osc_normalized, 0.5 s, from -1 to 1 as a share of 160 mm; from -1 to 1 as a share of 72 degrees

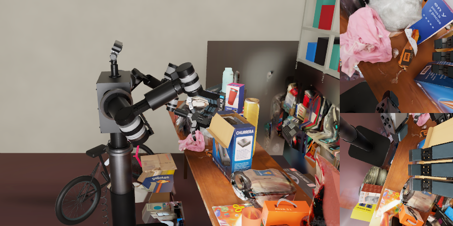R 447 -59 431, -32 -14 -94, -90 36 25, 32, tips -112 -66 130, -102 -103 129, -78 -122 130, -55 -140 123. L 537 216 144, -11 22 -97, 98 19 -7, 114, tips -112 44 143, -158 172 133, -133 193 129, -108 213 120. Base. Camera 91 -1651 1027, 11 93 -34, 99 -12 0

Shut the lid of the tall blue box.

[-0.369, 0.127, -0.520, 0.031, 0.048, -0.005, 0.78, 0.001, -0.034, -0.029, 0.073, 0.096, -0.056, 0.072, 0.102, -0.058, 0.067, 0.101, -0.055, 0.000, 0.000, 0.000, 0.000, 0.000, 0.000, -0.99, 0.000, 0.000, 0.000, 0.000, 0.000, 0.000, 0.000, 0.000, 0.000, 0.000, 0.000, 0.000, 0.000, 0.000, 0.000]
